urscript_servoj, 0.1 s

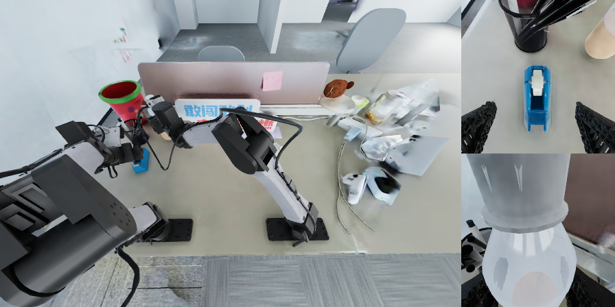R joints 55 136 101 24 14 3, 424 304 157, 75 63 -20, 64 -76 1, 60. L joints 42 67 37 -21 17 21, 260 398 102, 64 18 -75, 27 -96 0, 93. Camera -77 -4 558, 59 0 -81, -1 -100 0
servoj([0.9609, 2.3786, 1.7673, 0.4105, 0.2510, 0.0476]) # right
rq_move(91) # right
servoj([0.7383, 1.1721, 0.6456, -0.3688, 0.2974, 0.3598]) # left
rq_move(4) # left

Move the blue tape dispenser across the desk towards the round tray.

servoj([0.9619, 2.4009, 1.7921, 0.4092, 0.2565, 0.0490]) # right
rq_move(200) # right
servoj([0.7256, 1.1959, 0.6135, -0.3098, 0.2842, 0.3442]) # left
rq_move(1) # left
